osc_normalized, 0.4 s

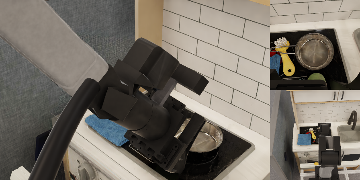R 329 -27 23, 69 -6 -72, -8 -100 0, 62. Camera -64 -347 502, 59 59 -55, 71 -70 0

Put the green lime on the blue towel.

[0.000, -0.006, 0.001, 0.000, 0.000, 0.000, 0.00]
